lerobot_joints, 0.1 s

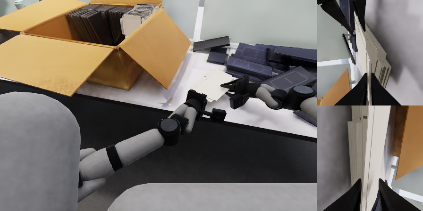R joints -14 54 -15 -94 -45 -40 -11, 583 -209 40, 62 67 -41, 27 30 91, 23. L joints -15 28 -59 -116 -66 27 -18, 518 -108 44, 76 -57 -30, -28 13 -95, 5. Torso joints 480. Base. Camera 65 61 471, 70 1 -72, 0 -100 -1
{"right_j1.pos": -13.8, "right_j2.pos": 54.2, "right_j3.pos": -14.9, "right_j4.pos": -94.4, "right_j5.pos": -45.1, "right_j6.pos": -39.6, "right_j7.pos": -10.6, "right_grip.pos": 26, "left_j1.pos": -14.9, "left_j2.pos": 27.7, "left_j3.pos": -58.6, "left_j4.pos": -115.8, "left_j5.pos": -66.0, "left_j6.pos": 26.6, "left_j7.pos": -18.0, "left_grip.pos": 6, "t1.pos": 480.0, "forward.pos": 0.0, "left.pos": 0.0, "turn_left.pos": 0.0}

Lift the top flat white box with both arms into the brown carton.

{"right_j1.pos": -13.7, "right_j2.pos": 54.2, "right_j3.pos": -15.0, "right_j4.pos": -94.4, "right_j5.pos": -45.0, "right_j6.pos": -39.4, "right_j7.pos": -10.8, "right_grip.pos": 17, "left_j1.pos": -14.9, "left_j2.pos": 27.7, "left_j3.pos": -58.5, "left_j4.pos": -115.8, "left_j5.pos": -66.0, "left_j6.pos": 26.6, "left_j7.pos": -18.0, "left_grip.pos": 1, "t1.pos": 480.0, "forward.pos": 0.0, "left.pos": 0.1, "turn_left.pos": 0.0}
